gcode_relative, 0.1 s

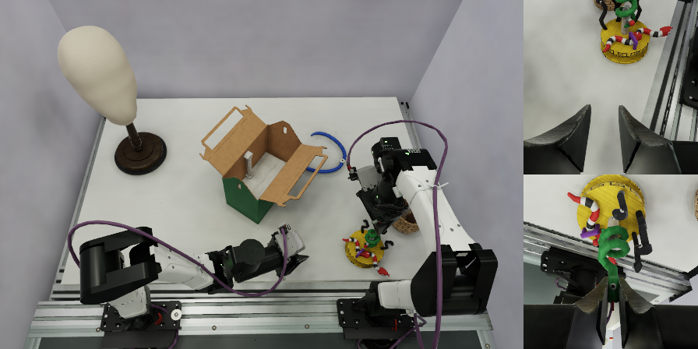R 182 -309 149, -1 1 -100, 39 -92 -2, 10. L 136 -113 109, 37 -90 -21, -93 -38 -1, 30. Camera -154 3 952, 53 -1 -85, -1 -100 1

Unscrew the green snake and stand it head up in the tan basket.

T1 G91 G1 X-0.1 Y-0.1 Z0.6 A0.1 B0.0 C8.3 S0.0
T2 G91 G1 X0.0 Y0.0 Z0.0 A0.0 B0.0 C0.0 S30.2
